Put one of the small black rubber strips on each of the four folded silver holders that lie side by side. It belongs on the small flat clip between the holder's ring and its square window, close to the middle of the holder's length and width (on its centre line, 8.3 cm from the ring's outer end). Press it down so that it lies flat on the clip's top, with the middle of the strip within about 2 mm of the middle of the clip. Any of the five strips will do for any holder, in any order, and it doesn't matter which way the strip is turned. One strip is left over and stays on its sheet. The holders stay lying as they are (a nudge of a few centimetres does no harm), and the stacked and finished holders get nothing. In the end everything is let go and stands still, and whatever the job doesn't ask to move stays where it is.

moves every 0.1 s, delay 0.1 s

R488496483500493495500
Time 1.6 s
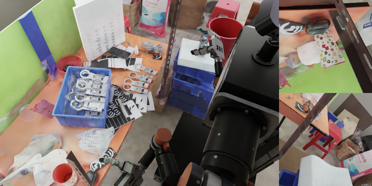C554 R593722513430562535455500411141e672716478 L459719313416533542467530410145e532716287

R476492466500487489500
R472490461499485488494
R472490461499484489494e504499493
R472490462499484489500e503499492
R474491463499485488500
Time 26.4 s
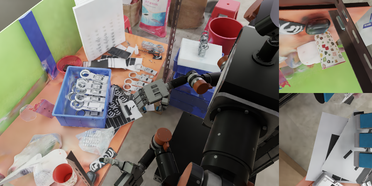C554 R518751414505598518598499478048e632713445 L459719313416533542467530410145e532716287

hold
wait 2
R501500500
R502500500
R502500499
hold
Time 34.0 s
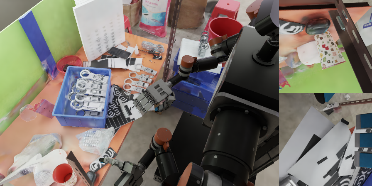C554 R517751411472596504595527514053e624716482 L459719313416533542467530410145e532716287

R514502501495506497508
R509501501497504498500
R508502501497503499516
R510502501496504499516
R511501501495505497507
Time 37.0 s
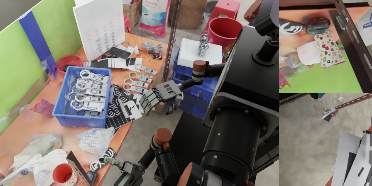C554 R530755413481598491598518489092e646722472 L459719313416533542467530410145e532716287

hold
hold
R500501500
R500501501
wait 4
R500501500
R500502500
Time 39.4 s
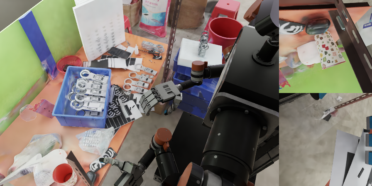C554 R528755412481598490598518488079e644721470 L459719313416533542467530410145e532716287

R497498498
R497499499500500500496
R496499498500500500495
R496499498
R497499498500500500496
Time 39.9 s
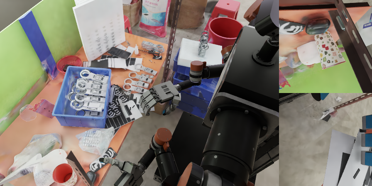C554 R526755411481598490598518488069e642721470 L459719313416533542467530410145e532716287

R497499499500500500495
R497500499
R497500498
R497499498500500500495
R498499499500500500495
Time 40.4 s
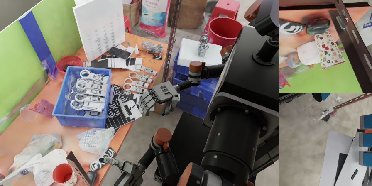C554 R525754410481598490598518488062e640721469 L459719313416533542467530410145e532716287

R498500499
R498500499
R498499499
R498499499
R498500499500500500495
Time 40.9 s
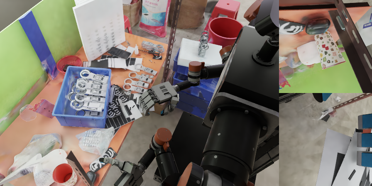C554 R524754410481598490598518488057e639720469 L459719313416533542467530410145e532716287

R498500499500500500495
R497499499
R497499499
R498500499
R498500499
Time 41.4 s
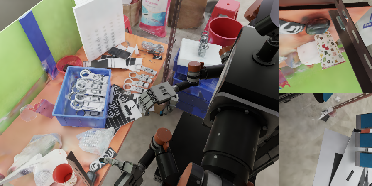C554 R523754409481598490598518488051e638720468 L459719313416533542467530410145e532716287

hold
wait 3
R500500501
R499499502
R499499502
hold
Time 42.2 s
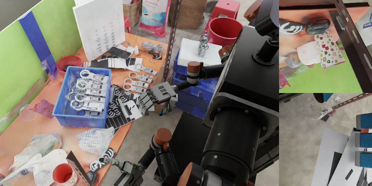C554 R522754410481598490598518488051e638720468 L459719313416533542467530410145e532716287

hold
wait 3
R500498501
R500496500
R500497500
hold
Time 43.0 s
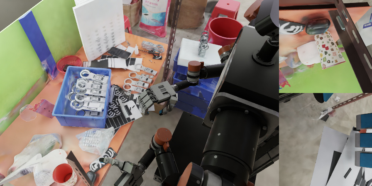C554 R522753410481598490598518488051e638720469 L459719313416533542467530410145e532716287

R500500499
R501500498
R501501498
R501501498
hold
hold
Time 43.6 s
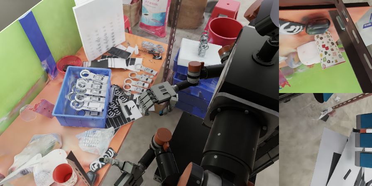C554 R523753409481598490598518488051e638720469 L459719313416533542467530410145e532716287

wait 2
R501500500502500502511
R502500500503500504511
R502501499501500502506
R502501499502500502500
R502500500503500503500
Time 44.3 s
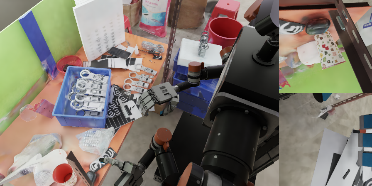C554 R523753409477597493597522489060e639720467 L459719313416533542467530410145e532716287

R502500500502500502500
R501501500
R500502500
R500502500
R500502500
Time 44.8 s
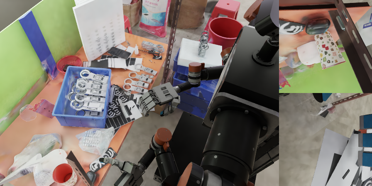C554 R524754409476597495597523490060e640720465 L459719313416533542467530410145e532716287

R500502500
R500502500
R500502501
R500502501e499500504
hold
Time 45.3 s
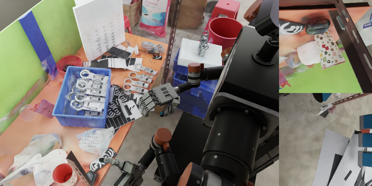C554 R524755409476597494597523489060e640720465 L459719313416533542467530410145e532716287

hold
hold
hold
hold
hold
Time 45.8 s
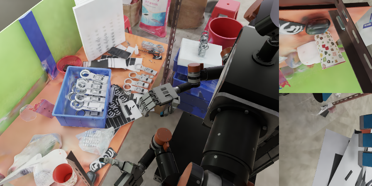C554 R524755409476597495597524490061e640720466 L459719313416533542467530410145e532716287

R499500501
hold
R499500502
R499500502
R499500502
R499500502
hold
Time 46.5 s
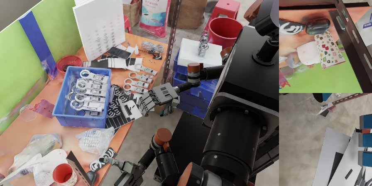C554 R523755410476597495597524490061e640720466 L459719313416533542467530410145e532716287

hold
hold
hold
R500496500
R500491500
R503494497500500500516
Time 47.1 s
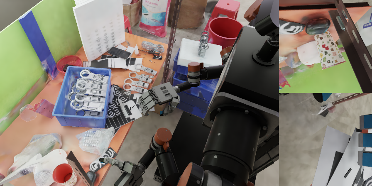C554 R523753410476597495597523489061e640720467 L459719313416533542467530410145e532716287

R506498495500500499516
R507500495500500498507
R506500495500500498500
R505500495
R504500496
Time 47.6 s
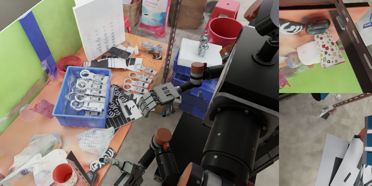C554 R526753407478597494597521489075e641721470 L459719313416533542467530410145e532716287

R504500497499500499500
R504500497e498501509
R504500497500500499500e498501509
R504500497
R503499498
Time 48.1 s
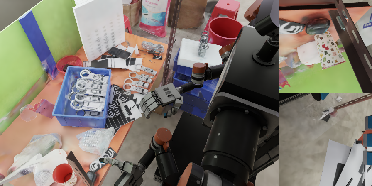C554 R528752406480598493597519489075e641721472 L459719313416533542467530410145e532716287

R503500498500500499500
R502500498
R502500498
R502500498500500499500
R502500498e496500508
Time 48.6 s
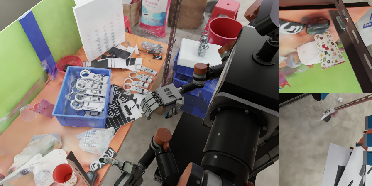C554 R530752404482598493598517488075e641721474 L459719313416533542467530410145e532716287

hold
R502500499
R502500498499500499500
R502500498
R501500499
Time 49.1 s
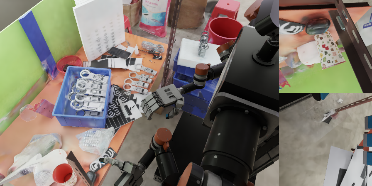C554 R530752404483598492598516488075e640721476 L459719313416533542467530410145e532716287

R501501499
R501502500e501500499
R500503500e501500497
hold
hold
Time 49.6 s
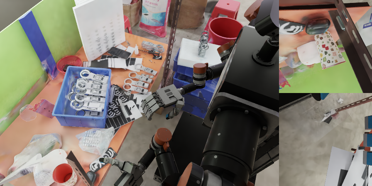C554 R531753404483598492598517488075e640721475 L459719313416533542467530410145e532716287

hold
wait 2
R500501500
R500502500
R500502500
hold
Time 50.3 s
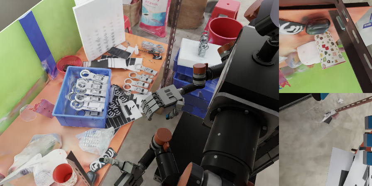C554 R531754404483598492598516488075e641721474 L459719313416533542467530410145e532716287

R500502500
R500503500
R500503500
hold
hold
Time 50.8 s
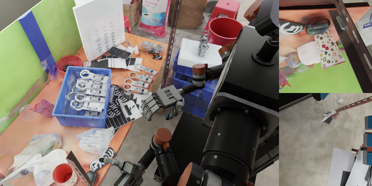C554 R531755403483598492598516488075e641721473 L459719313416533542467530410145e532716287

hold
R500500501
R499500502
R499500502
R499500502
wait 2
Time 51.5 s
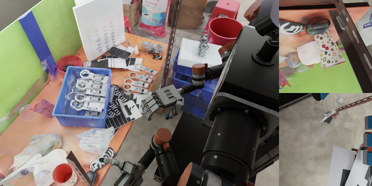C554 R530755404483598492598516488075e641721473 L459719313416533542467530410145e532716287

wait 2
R498500499500500500495
R497500499500500500495
R496499499
R496499499500500500495
R497500498500500500494
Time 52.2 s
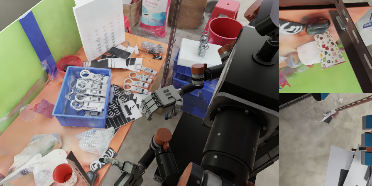C554 R529755404483598492598516488068e640721473 L459719313416533542467530410145e532716287

R498500498
R498499499
R498500499
R498500499
hold
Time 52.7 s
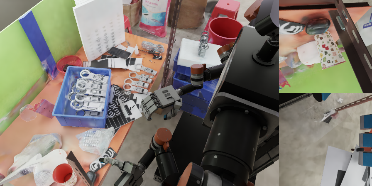C554 R528755403483598492598516488062e639721472 L459719313416533542467530410145e532716287

R498500500500500500495
R498500499500500500495
R498499499
R497499499
R497500499
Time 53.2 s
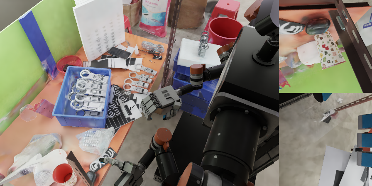C554 R527754403483598492598516488057e638721471 L459719313416533542467530410145e532716287

R498500499
R498500499
hold
hold
hold
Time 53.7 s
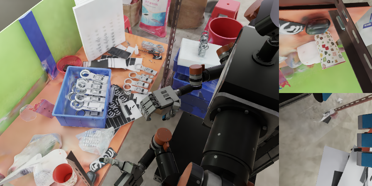C554 R526755402483598492598516488057e637720470 L459719313416533542467530410145e532716287

hold
hold
R499500501
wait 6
R500494501
R500488501
R500492501
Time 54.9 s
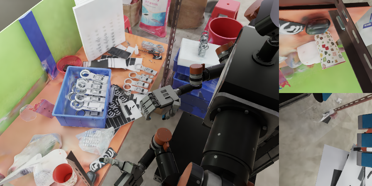C554 R526752403483598492598516488057e634720475 L459719313416533542467530410145e532716287

R499497506501496500488
R498498512500493498488
R497499516501492499500
R497499513501494499500
R497499513501494499500
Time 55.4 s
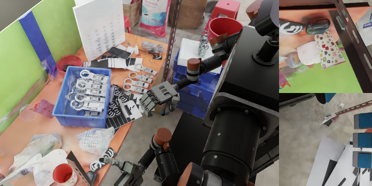C554 R525751407486599490599513498043e626716490 L459719313416533542467530410145e532716287

R498499514501492499500
R497499515501492498500
R497499513501494499500
R497499513500494499500
R498499513500493498500
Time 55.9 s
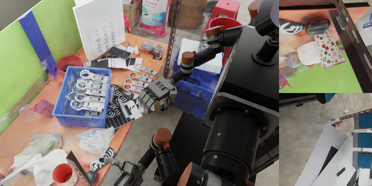C554 R524750414491599488599511512043e618710501 L459719313416533542467530410145e532716287

R497498515501493499500
R498498512500494499500
R498499511500494499500
R497499511500494499500e498500497
R497499511500495498500e499502494
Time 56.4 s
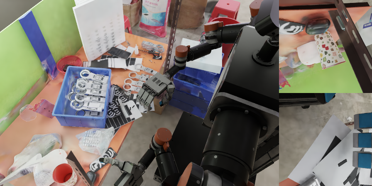C554 R523749420494599488597508525044e614706505 L459719313416533542467530410145e532716287

R498499509500495499500
R498499509500496499500
R499499506
R499499505500497500500e501504492
R499499505500496500500e500504488
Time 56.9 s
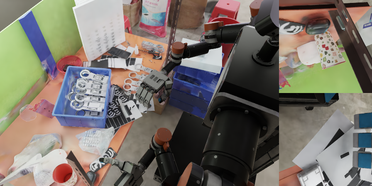C554 R523749424497599488595507532044e613705503 L459719313416533542467530410145e532716287

R499499505500497499500
R499500505
R499499505500498499500
R499499504500497499500e497501490
R499500504e498503488
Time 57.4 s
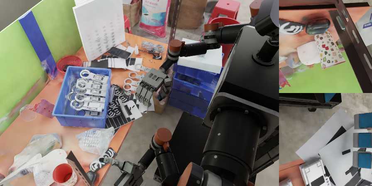C554 R522749427499599488593505537044e611705501 L459719313416533542467530410145e532716287

R500499502499498500500
R500500503
R499499503500499499500
R499499502500498499500
R499500502
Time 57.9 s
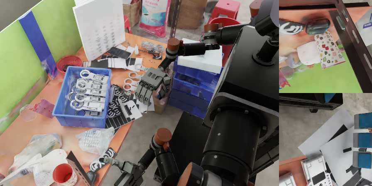C554 R522748429501599487592505540044e610705498 L459719313416533542467530410145e532716287

Re500501494
R500501501e501503493
R500502500
R500502500
R500502499
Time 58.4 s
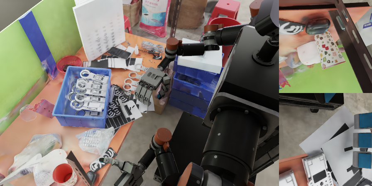C554 R522749429501599487592504540044e609705497 L459719313416533542467530410145e532716287

R500503500
R500503500
R500502500
R501502500
R500501500
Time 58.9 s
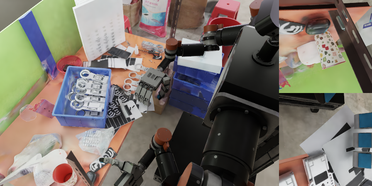C554 R522750429501599487592505540044e609705496 L459719313416533542467530410145e532716287

R500500499
hold
hold
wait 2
R500502500
R500503500
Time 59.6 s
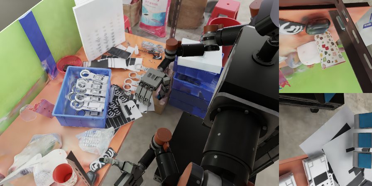C554 R522751429501599487592505540044e609705496 L459719313416533542467530410145e532716287

R500502500
R500502500
hold
R500501500
R500502500
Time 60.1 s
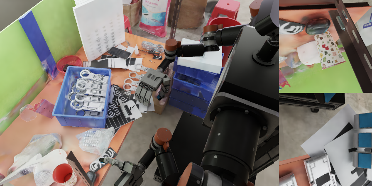C554 R522752429501599487592504540044e609705495 L459719313416533542467530410145e532716287

hold
R499501500
hold
R498499501
R498499501e498500494
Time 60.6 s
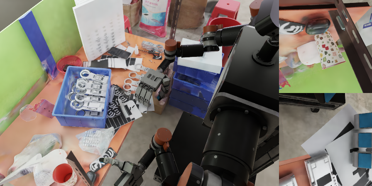C554 R522752429501599487592504540044e608705495 L459719313416533542467530410145e532716287

R498500501e498500493
hold
hold
hold
hold
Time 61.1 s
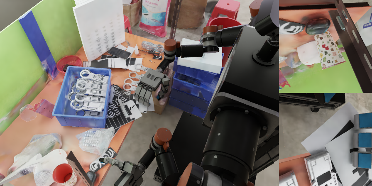C554 R521752430501599487592504540044e608705494 L459719313416533542467530410145e532716287

R500496500
R500492500
R501494504501498500511
R502497508502497500511
R502498508501497499506
R502499505
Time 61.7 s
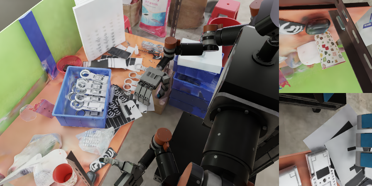C554 R522750432502599489590503543053e607704495 L459719313416533542467530410145e532716287

R501499505501499500513
R502499506501498500513
R502499506501498500506e497498497
R501499505501498500500e497499496
R501499503
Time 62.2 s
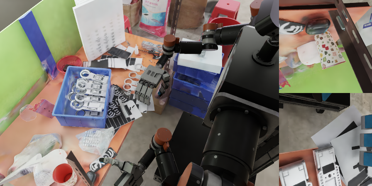C554 R523749435502600490589502546065e606703496 L459719313416533542467530410145e532716287

R501499503
R501499503501499499512
R501500503501498499512
R501500503500498500506
R501499503
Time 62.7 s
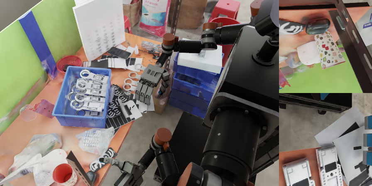C554 R524749436503600491587501548075e605702496 L459719313416533542467530410145e532716287

R500499503
R500500502501499500500
R501500502
R501499502e499501495
R501500502e498500494
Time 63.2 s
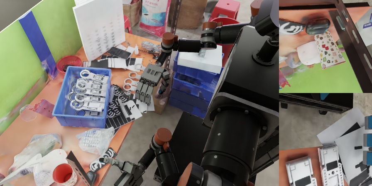C554 R524749438503600493587501550075e604701497 L459719313416533542467530410145e532716287

R501499501500499499500
hold
R500500501
R500502500
R500503500
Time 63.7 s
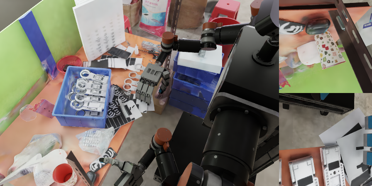C554 R524749438504600493586500550075e604701495 L459719313416533542467530410145e532716287

R500502500
R500502500
hold
hold
hold
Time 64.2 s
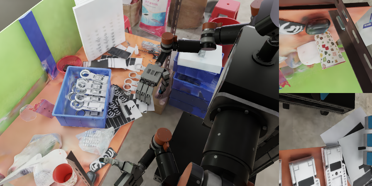C554 R524750438504600493586500550075e603701495 L459719313416533542467530410145e532716287

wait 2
R500502500
R500502500
R500502500
R500502500
R500502500
hold
